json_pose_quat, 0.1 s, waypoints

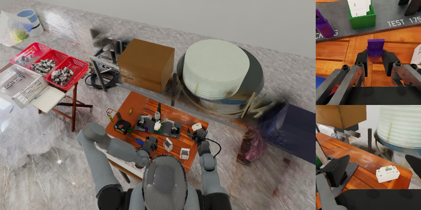R 542 -217 144, 95 14 -26, 15 -99 1, 98. L 481 65 23, 71 -27 -65, -36 -93 -1, 26. Camera -110 4 1338, 57 3 -82, 3 -100 -2
{"right": {"position": [0.542, -0.217, 0.144], "rotation": [0.043, -0.793, -0.062, -0.605], "gripper": 0.098}, "left": {"position": [0.481, 0.065, 0.023], "rotation": [0.072, 0.893, -0.169, 0.412], "gripper": 0.026}}

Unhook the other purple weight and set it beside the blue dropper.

{"left": {"position": [0.481, 0.063, 0.018], "rotation": [0.074, 0.893, -0.164, 0.412], "gripper": 0.000}}
